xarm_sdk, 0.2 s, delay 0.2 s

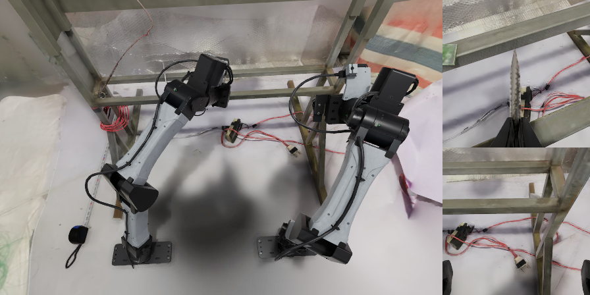R 285 -339 440, 82 0 -57, 0 -100 0, 98. L 414 -40 368, 73 -27 -63, -34 -94 1, 7. Camera -138 -32 927, 52 -1 -85, -4 -100 -2
right.set_servo_cartesian([285.3, -338.8, 439.7, 179.9, -55.1, 0.0])
right.set_gripper_position(848)
left.set_servo_cartesian([414.4, -39.8, 367.7, 179.3, -51.2, -19.3])
left.set_gripper_position(58)

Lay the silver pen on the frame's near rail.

right.set_servo_cartesian([285.4, -338.7, 439.4, 179.9, -55.0, 0.1])
right.set_gripper_position(850)
left.set_servo_cartesian([414.8, -39.2, 367.8, 179.5, -51.3, -19.3])
left.set_gripper_position(297)
